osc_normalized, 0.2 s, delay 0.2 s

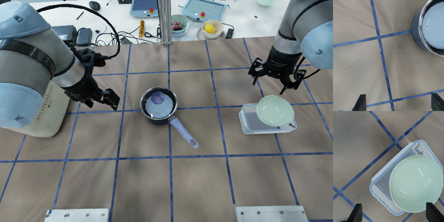R 519 -362 218, -14 -17 -98, -62 -75 22, 87. L 455 221 241, -1 -4 -100, -17 -99 4, 87. Camera 223 -14 696, 42 4 -91, -2 -100 -5

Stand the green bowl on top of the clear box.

[-0.002, 0.000, -0.001, 0.000, 0.000, 0.000, -1.00, 0.000, 0.000, 0.000, 0.000, 0.000, 0.000, -1.00]
